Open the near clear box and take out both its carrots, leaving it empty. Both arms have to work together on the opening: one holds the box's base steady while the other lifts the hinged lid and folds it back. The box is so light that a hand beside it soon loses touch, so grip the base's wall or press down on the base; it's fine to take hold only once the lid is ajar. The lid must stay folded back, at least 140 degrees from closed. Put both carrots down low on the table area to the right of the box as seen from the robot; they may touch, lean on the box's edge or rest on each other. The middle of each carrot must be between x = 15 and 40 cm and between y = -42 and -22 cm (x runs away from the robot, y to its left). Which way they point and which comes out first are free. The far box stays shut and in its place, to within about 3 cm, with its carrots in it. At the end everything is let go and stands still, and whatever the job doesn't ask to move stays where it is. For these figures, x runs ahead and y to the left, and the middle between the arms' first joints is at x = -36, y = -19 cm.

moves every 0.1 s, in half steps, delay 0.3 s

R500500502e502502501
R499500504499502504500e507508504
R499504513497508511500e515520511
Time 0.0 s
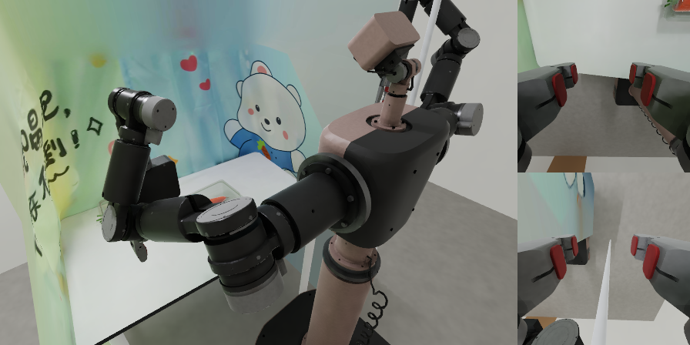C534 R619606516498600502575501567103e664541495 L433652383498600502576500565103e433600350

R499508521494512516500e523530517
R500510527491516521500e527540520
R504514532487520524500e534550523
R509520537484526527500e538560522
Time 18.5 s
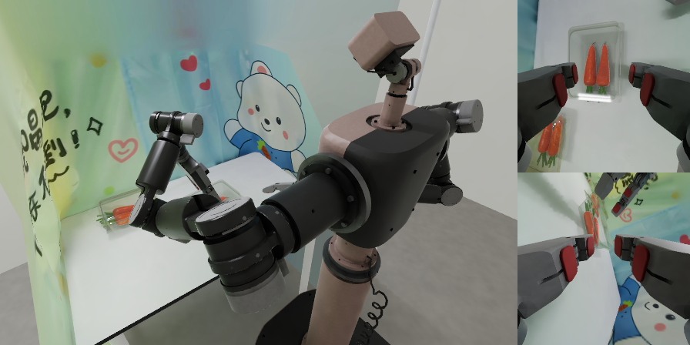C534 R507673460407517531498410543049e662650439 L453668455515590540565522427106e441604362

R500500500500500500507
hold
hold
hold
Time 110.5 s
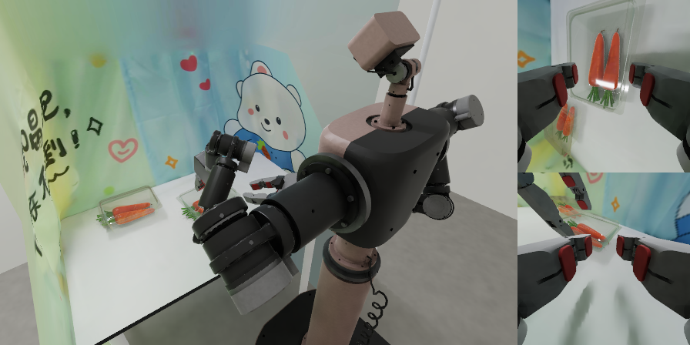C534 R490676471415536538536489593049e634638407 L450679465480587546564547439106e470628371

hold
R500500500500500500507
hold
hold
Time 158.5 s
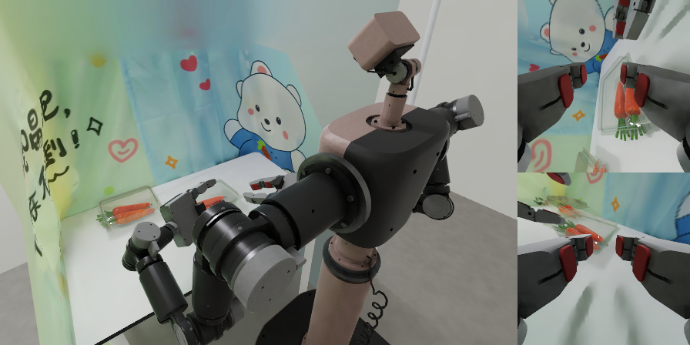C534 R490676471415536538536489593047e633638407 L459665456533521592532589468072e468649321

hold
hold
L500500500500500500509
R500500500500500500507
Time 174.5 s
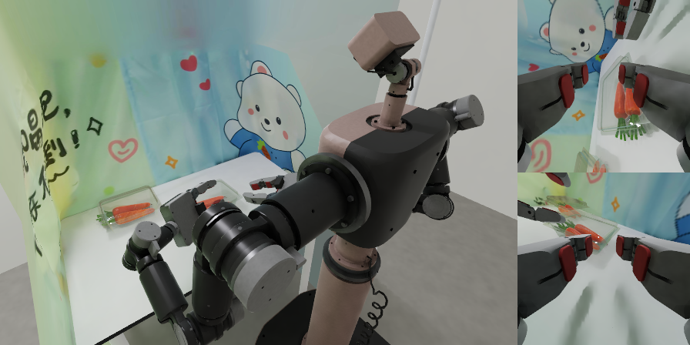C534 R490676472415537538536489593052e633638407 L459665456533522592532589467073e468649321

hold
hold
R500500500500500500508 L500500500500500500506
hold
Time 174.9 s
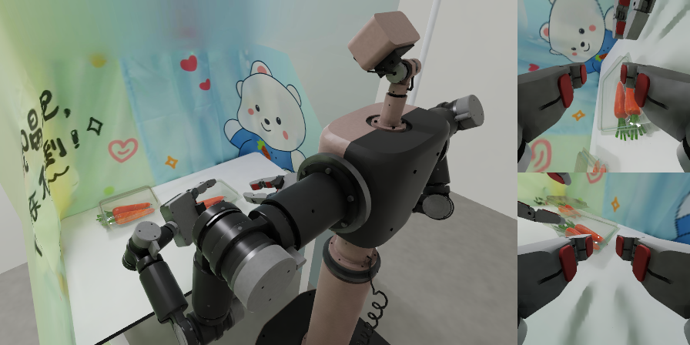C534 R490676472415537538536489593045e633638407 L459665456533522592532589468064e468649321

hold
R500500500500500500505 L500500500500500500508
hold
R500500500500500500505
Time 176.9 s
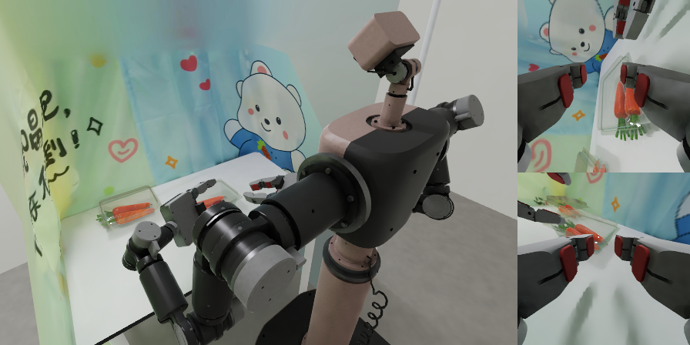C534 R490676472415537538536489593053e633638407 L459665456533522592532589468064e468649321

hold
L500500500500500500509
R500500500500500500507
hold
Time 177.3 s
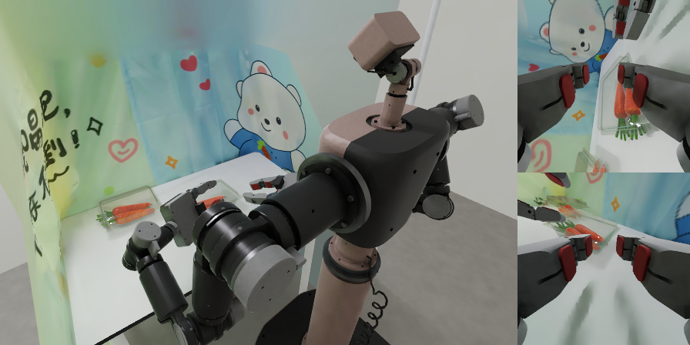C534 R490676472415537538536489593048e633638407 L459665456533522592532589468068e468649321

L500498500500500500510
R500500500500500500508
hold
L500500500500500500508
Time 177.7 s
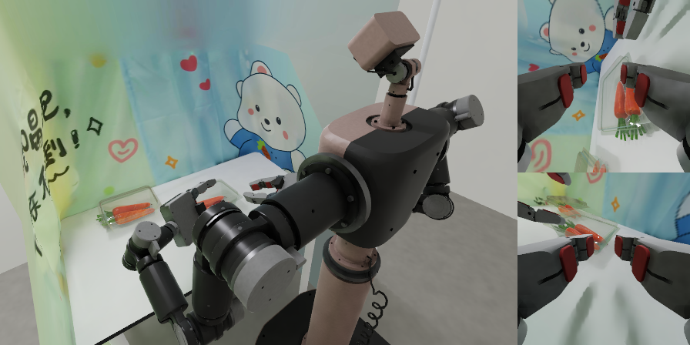C534 R490676472415537538536489593049e633638407 L459665456533522592532589468071e468649321

R500500500500500500505
hold
R500500500500500500506 L500500500500500500506
hold
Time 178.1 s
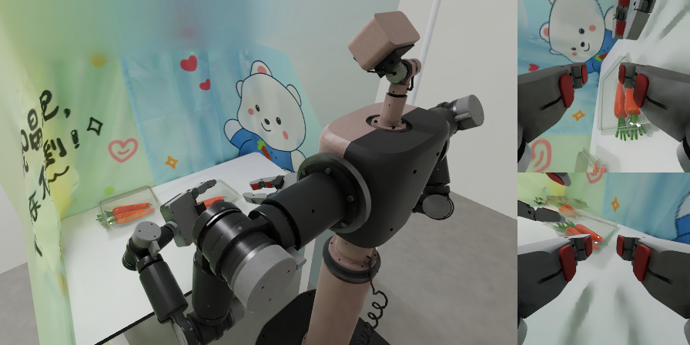C534 R490676472415537538536489593045e633638407 L459665456533522592532589467068e468649321

hold
R500500500500500500508 L500500500500500500505
hold
L500500500500500500506
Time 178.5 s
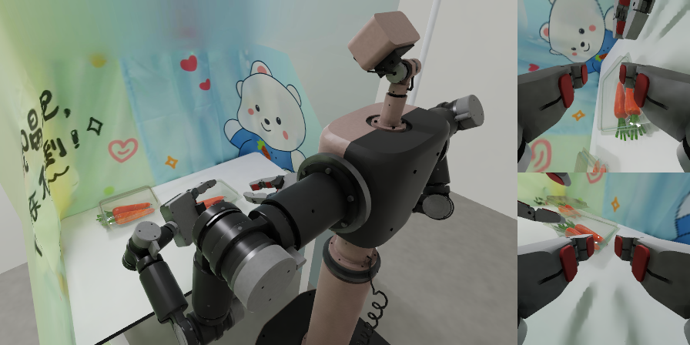C534 R490676472415537538536489593053e633638407 L459665456533522592532589467073e468649321

hold
hold
R500500500500500500506 L500500500500500500509
hold
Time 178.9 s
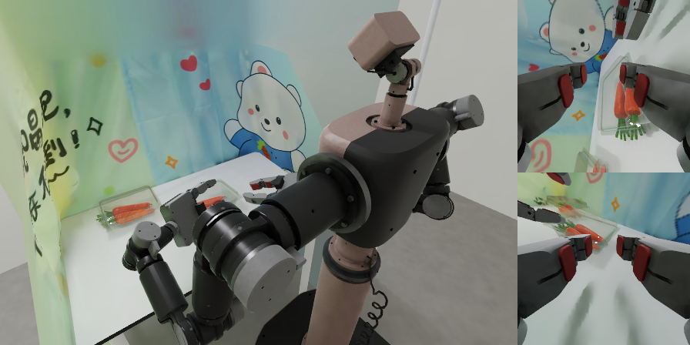C534 R490676472415537538536489593049e633638407 L459665456533522592532589467067e468649321

hold
R500500500500500500507 L500500500500500500509
hold
hold
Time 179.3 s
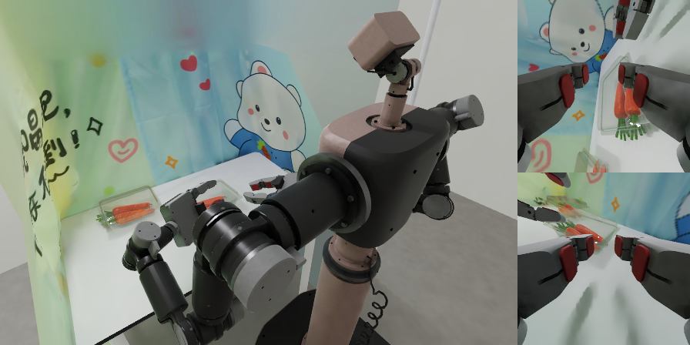C534 R490676472415537538536489593049e633638407 L459665456533522592532589467069e468649321

R500500500500500500505 L500500500500500500506
hold
R500500500500500500506
hold
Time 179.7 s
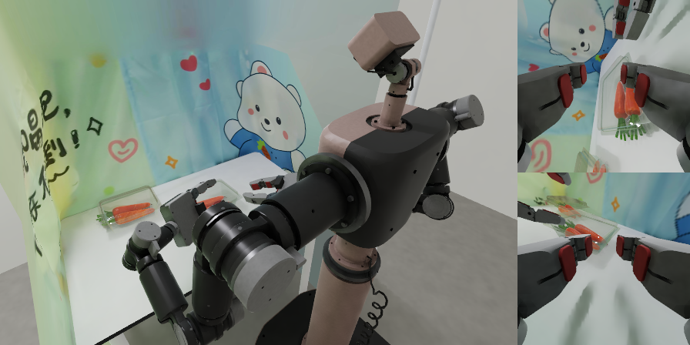C534 R490676472415537538536489593045e633638407 L459665456533522592532589467066e468649321

hold
R500500500500500500508 L500500500500500500505
hold
hold
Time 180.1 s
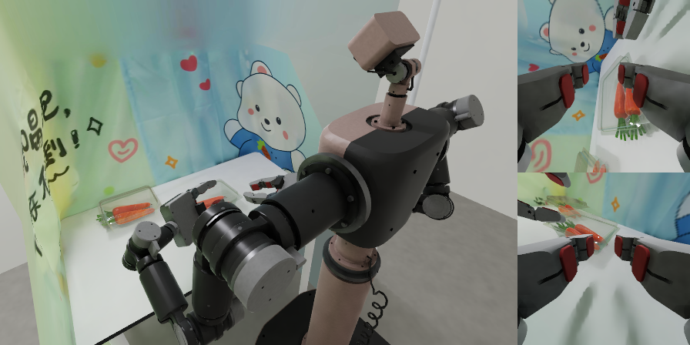C534 R490676472415537538536489593049e633638407 L459665456533522592532589467068e468649321

R500500500500500500505 L500500500500500500505
hold
R500500500500500500505
L500500500500500500507
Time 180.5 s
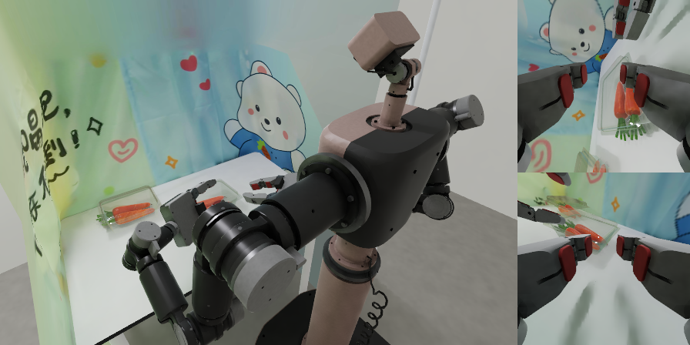C534 R490676472415537538536489593045e633638407 L459665456533522592532589467073e468649321

hold
R500500500500500500509
L500500500500500500509
hold
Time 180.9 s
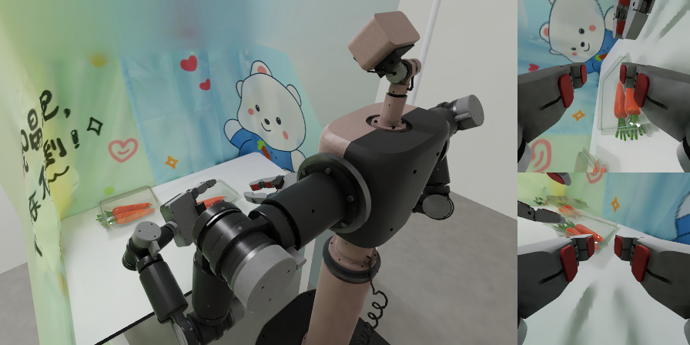C534 R490676472415537538536489593048e633638407 L459665456533522592532589467067e468649321

R500500500500500500506
L500500500500500500507
R500500500500500500505
hold
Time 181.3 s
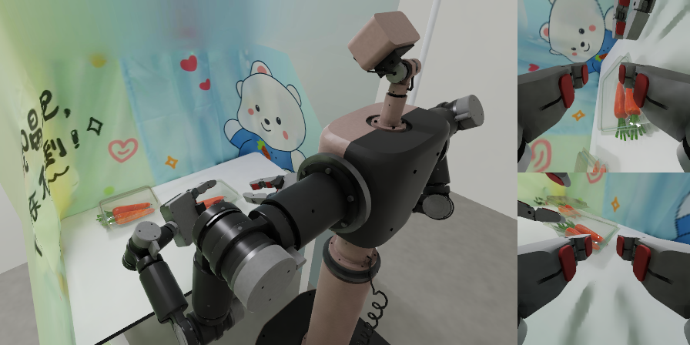C534 R490676472415537538536489593045e633638407 L459665456533522592532589467073e468649321

L500500500500500500506
R500500500500500500507
L500500500500500500505
hold
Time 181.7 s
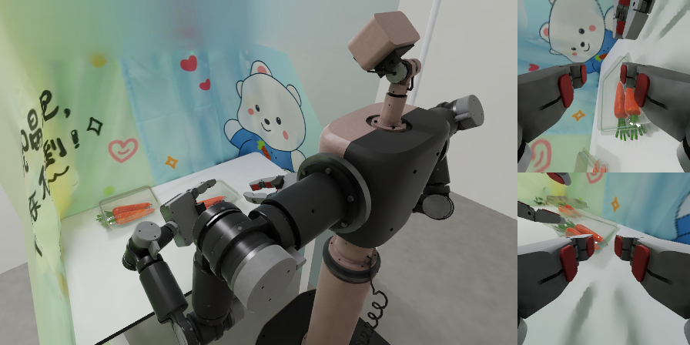C534 R490676472415537538536489593053e633638407 L459665456533522592532589467066e468649321

R500500500500500500506
L500500500500500500506
hold
hold
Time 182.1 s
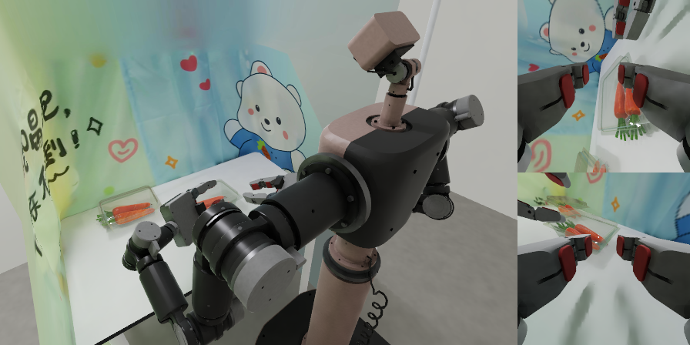C534 R490676472415537538536489593046e633638407 L459665456533522592532589467073e468649321

L500502500500500500508
R500500500500500500508
hold
L500498500500500500510
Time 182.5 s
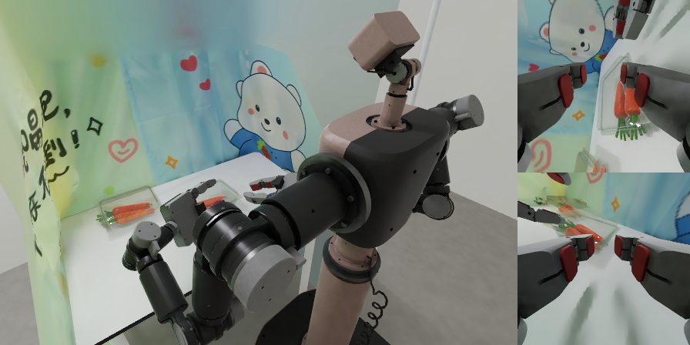C534 R490676472415537538536489593053e633638407 L459665456533522592532589467071e468649321

R500500500500500500505
hold
R500500500500500500505 L500500500500500500509
hold
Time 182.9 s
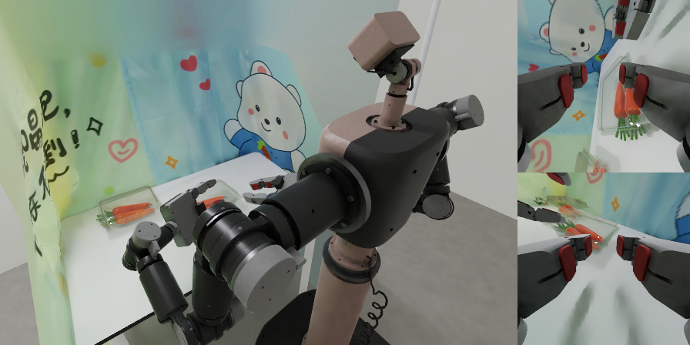C534 R490676472415537538536489593045e633638407 L459665456533522592532589468065e468649321

hold
R500500500500500500507 L500500500500500500505
hold
L500500500500500500506
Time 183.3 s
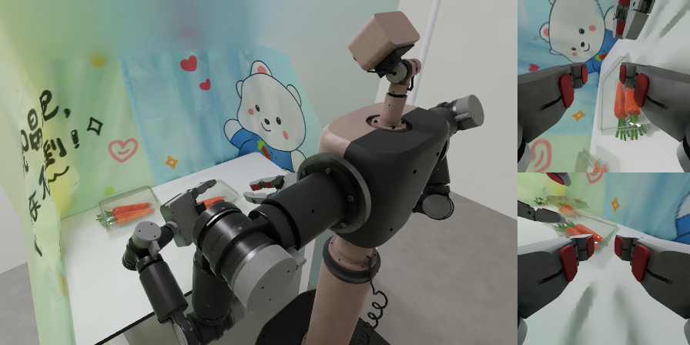C534 R490676472415537538536489593053e633638407 L459665456533522592532589468074e468649321

R500500500500500500507
hold
L500500500500500500506
hold
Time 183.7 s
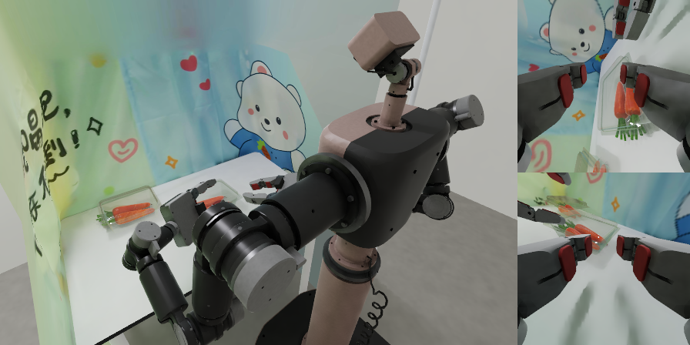C534 R490676472415537538536489593045e633638407 L459665456533522592532589468064e468649321

hold
R500500500500500500506 L500500500500500500508
hold
hold
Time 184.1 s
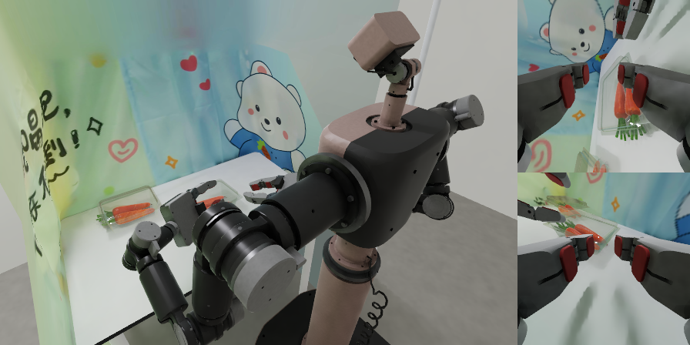C534 R490676472415537538536489593053e633638407 L459665456533522592532589468073e468649321

R500500500500500500509 L500500500500500500510
hold
hold
R500500500500500500506 L500500500500500500508
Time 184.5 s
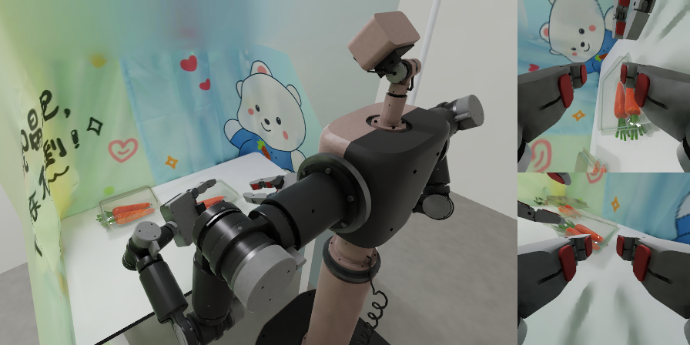C534 R490676472415537538536489593050e633638407 L459665456533522592532589468071e468649321

hold
hold
L500500500500500500507
hold
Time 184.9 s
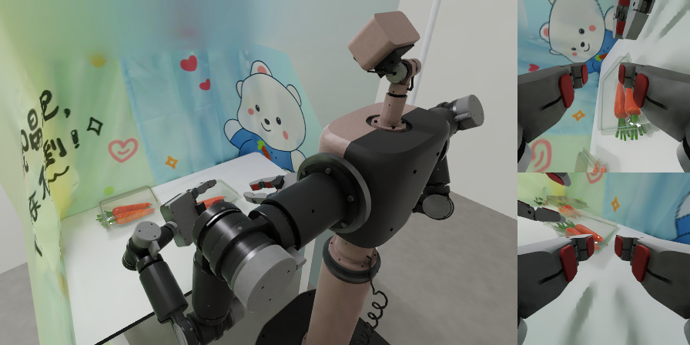C534 R490676472415537538536489593052e633638407 L459665456533522592532589468067e468649321

R500500500500500500508 L500500500500500500505
hold
hold
R500500500500500500506 L500500500500500500509
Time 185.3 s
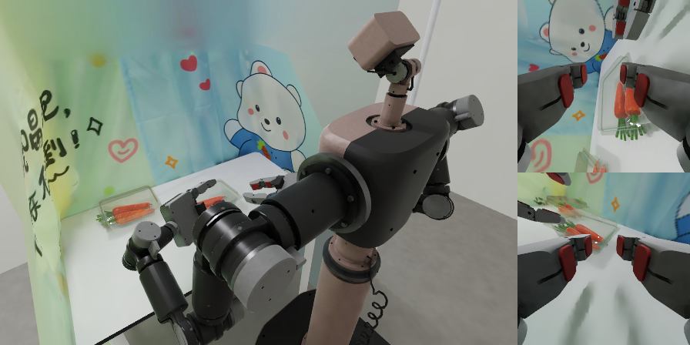C534 R490676472415537538536489593051e633638407 L459665456533522592532589468072e468649321

hold
R500500500500500500505
L500500500500500500509
hold
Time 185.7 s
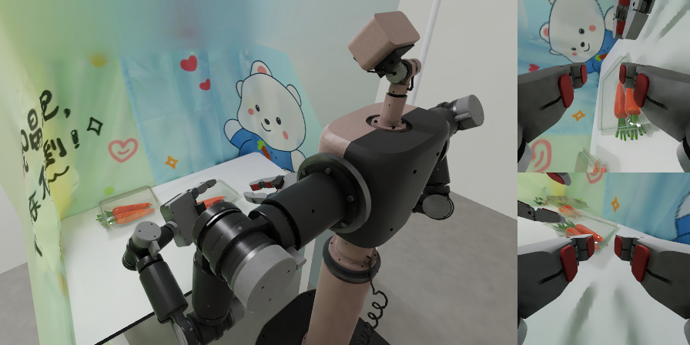C534 R490676472415537538536489593048e633638407 L459665456533522592532589468067e468649321

R500500500500500500507
L500500500500500500507
hold
R500502498500500500508
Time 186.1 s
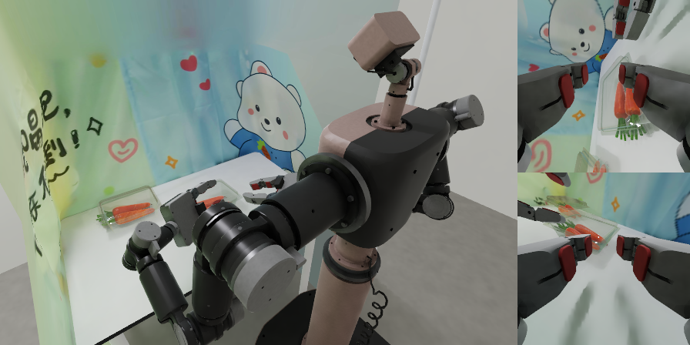C534 R490676472415537538536489593048e633638407 L459665456533522592532589468074e468649321

R500500500
hold
L500500500500500500505
hold
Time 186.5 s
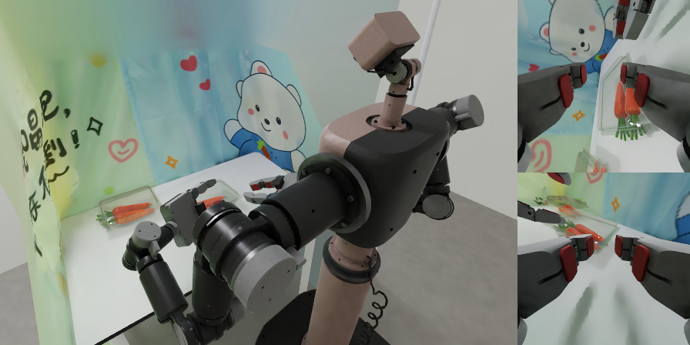C534 R490676471415537538536489593052e633638407 L459665456533522592532589468065e468649321

R500500500500500500506
L500500500500500500508
hold
R500500500500500500508
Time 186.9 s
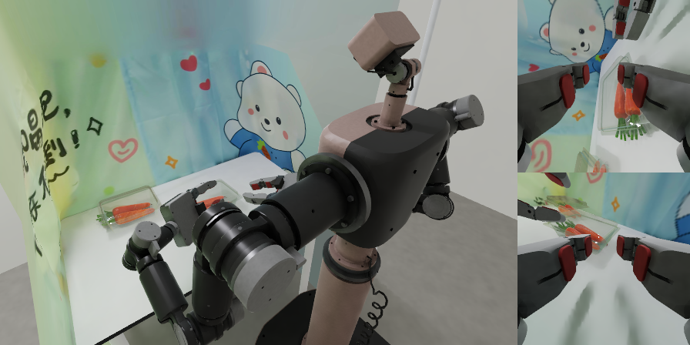C534 R490676471415537538536489593052e633638407 L459665456533522592532589468068e468649321

L500500500500500500509
hold
R500500500500500500506
L500500500500500500508
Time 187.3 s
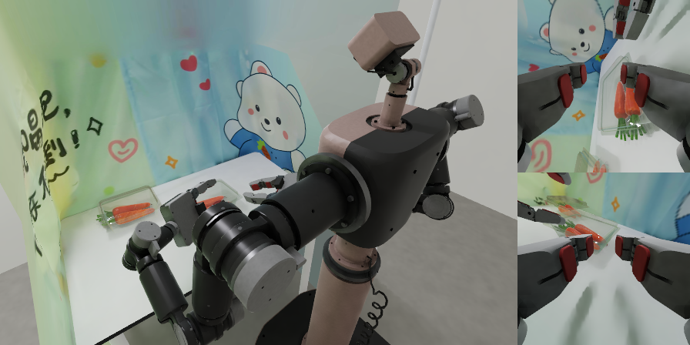C534 R490676471415537538536489593048e633638407 L459665456533522592532589468069e468649321

hold
hold
L500500500500500500505
R500500500500500500507
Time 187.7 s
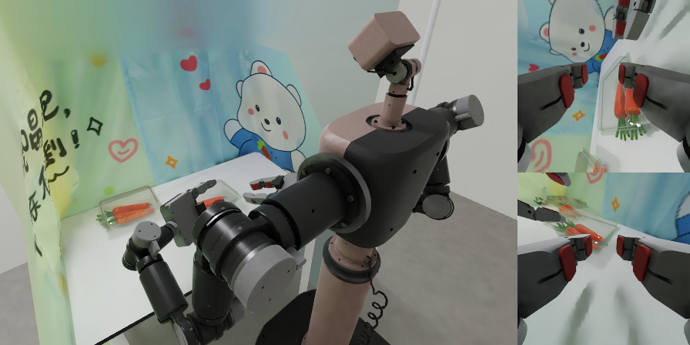C534 R490676471415537538536489593052e633638407 L459665456533522592532589468069e468649321

L500500500500500500505
hold
R500500500500500500506
L500500500500500500506
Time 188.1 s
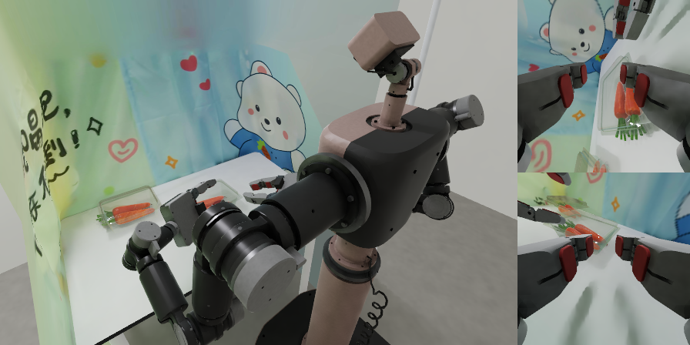C534 R490676471415537538536489593048e633638407 L459665456533522592532589468072e468649321

hold
hold
L500500500500500500510
R500500500500500500506
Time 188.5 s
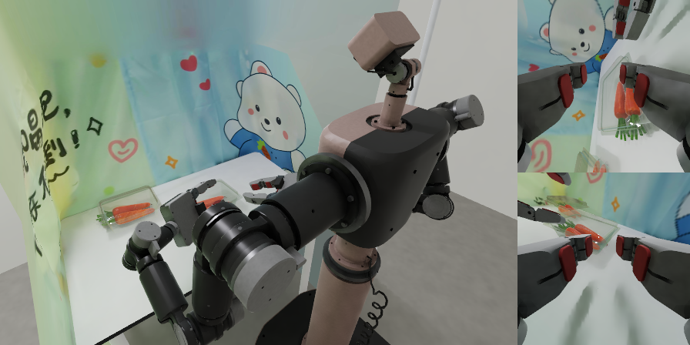C534 R490676471415537538536489593052e633638407 L459665456533522592532589468067e468649321

hold
L500500500500500500508
R500500500500500500508
hold
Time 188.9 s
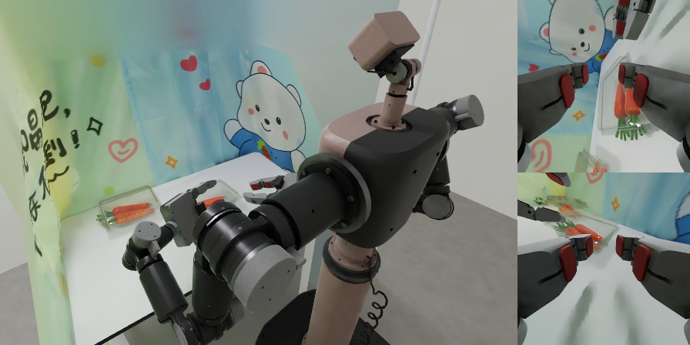C534 R490676471415537538536489593045e633638407 L459665456533522592532589468074e468649321

L500500500500500500506
R500500500500500500506
hold
hold
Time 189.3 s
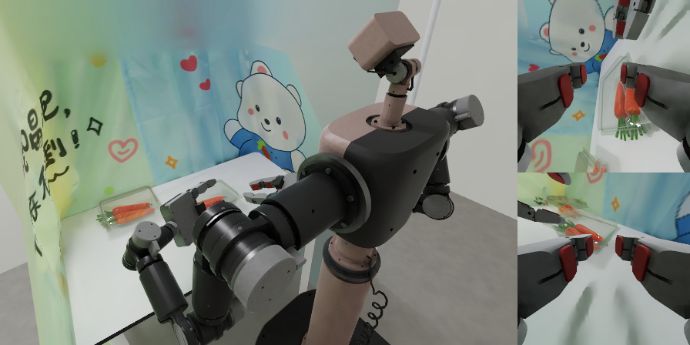C534 R490676471415537538536489593052e633638407 L459665456533522592532589468066e468649321

hold
L500500500500500500505
R500500500500500500508
hold
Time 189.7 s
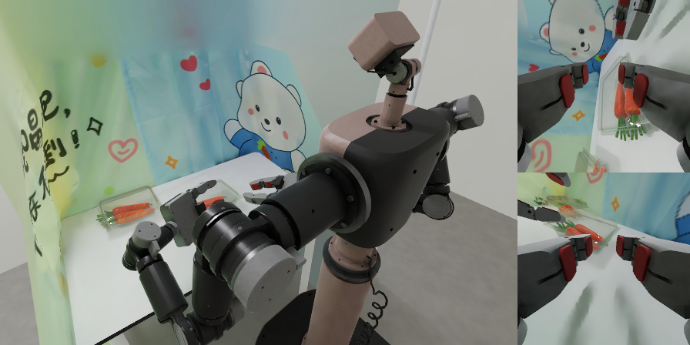C534 R490676471415537538536489593048e633638407 L459665456533522592532589468069e468649321

L500500500500500500506
R500500500500500500506
hold
L500500500500500500510
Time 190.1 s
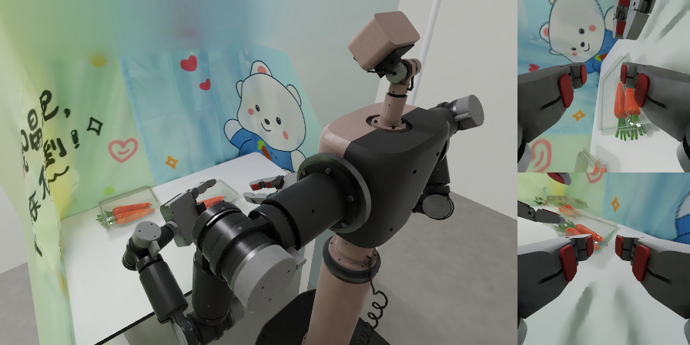C534 R490676471415537538536489593053e633638407 L459665456533522592532589468072e468649321

hold
hold
R500500500500500500507 L500500500500500500508
hold
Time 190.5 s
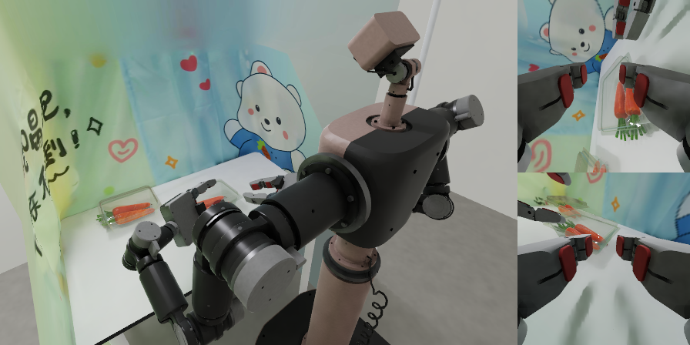C534 R490676471415537538536489593044e633638407 L459665456533522592532589468065e468649321

hold
R500500500500500500508 L500500500500500500509
hold
hold
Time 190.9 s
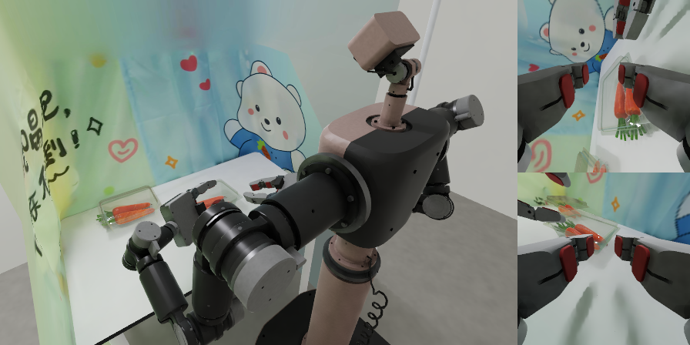C534 R490676471415537538536489593053e633638407 L459665456533522592532589468073e468649321

L500500500500500500506
hold
R500500500500500500506 L500500500500500500505
hold
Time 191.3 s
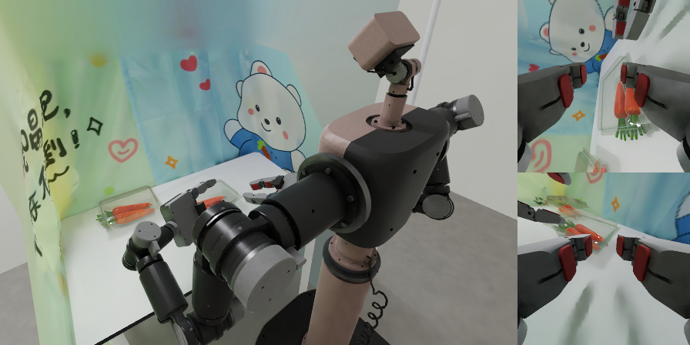C534 R490676471415537538536489593044e633638407 L459665456533522592532589468065e468649321

hold
R500502498500500500508 L500500500500500500505
hold
hold
